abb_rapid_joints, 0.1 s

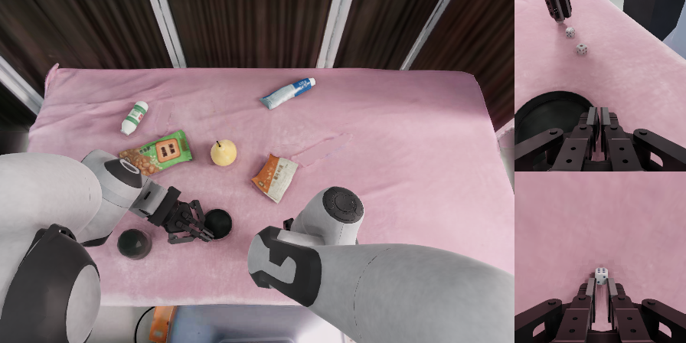R joints 11 8 10 -157 33 162 12, 351 -115 31, -8 18 -98, -93 -37 0, 9. L joints -12 33 13 -126 -55 106 119, 399 103 27, -41 -72 -56, -87 49 0, 4. Camera 232 -37 851, 38 0 -93, -3 -100 -1
T_ROB_R: MoveAbsJ [10.5,8.2,10.1,-157.1,33.0,161.9,11.8], vmax, fine, tool0;
T_ROB_R: g_MoveTo 8.9;
T_ROB_L: MoveAbsJ [-11.8,32.8,13.4,-126.0,-55.3,106.3,118.5], vmax, fine, tool0;
T_ROB_L: g_MoveTo 3.9;

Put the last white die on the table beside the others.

T_ROB_R: MoveAbsJ [10.3,8.2,10.9,-156.8,35.1,161.9,11.3], vmax, fine, tool0;
T_ROB_R: g_MoveTo 25.0;
T_ROB_L: g_MoveTo 0.1;
